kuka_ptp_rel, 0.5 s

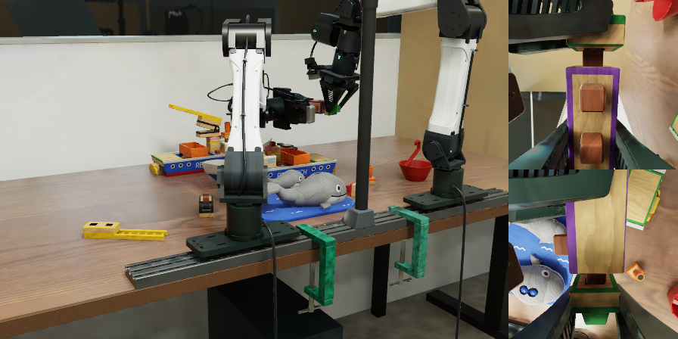R joints 18 85 79 -70 -1 0, 290 -152 209, 23 8 -97, 32 -95 0, 31. L joints -31 120 63 57 56 88, 363 -124 205, 6 -100 0, -1 0 -100, 32. Camera -784 651 379, 86 -46 -24, -47 -88 0

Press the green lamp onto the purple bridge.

R: PTP_REL {A1 -0.11, A2 -0.54, A3 0.34, A4 -0.29, A5 0.04, A6 0.21}
R: GRIP(19.6)
L: PTP_REL {A1 -0.33, A2 -0.46, A3 -0.65, A4 0.42, A5 -1.05, A6 0.08}
L: GRIP(19.4)
